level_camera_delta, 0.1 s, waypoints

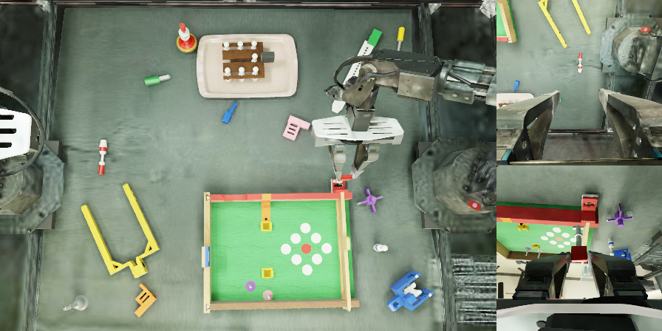R 194 730 122, -2 80 -60, 100 6 4, 21. L -298 519 118, 0 100 1, -100 0 0, 46. Camera 858, 2 98 18, 100 -2 0

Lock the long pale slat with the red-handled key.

R509518499498502493479 L500500500500500500499
